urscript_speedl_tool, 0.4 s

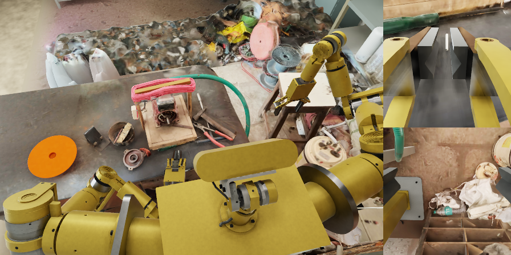R 443 941 681, -1 100 1, 98 1 22, 91. L -68 1057 523, 1 50 86, 100 -1 -1, 11. Camera 1075, 0 84 54, 100 0 0

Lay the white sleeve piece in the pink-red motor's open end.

speedl(in_tool([0.000, 0.000, 0.000, 0.00, 0.00, 0.00]), a=5) # right
rq_move(0) # right
speedl(in_tool([-0.003, 0.002, 0.005, 0.00, 0.00, 0.00]), a=5) # left
rq_move(221) # left
